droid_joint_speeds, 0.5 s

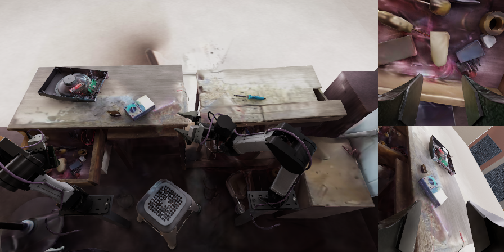R joints 48 101 44 63 -30 -45, 282 4 203, 22 97 9, 64 -21 74, 65. L joints 58 92 36 -10 25 42, 198 620 -15, 55 10 -83, 18 -98 0, 57. Camera -183 -17 908, 53 -3 -85, -3 -100 1

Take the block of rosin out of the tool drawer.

[0.00, 0.00, 0.00, 0.01, 0.00, 0.01, 0.25, -0.01, 0.10, -0.03, 0.14, 0.00, 0.00, 0.35]
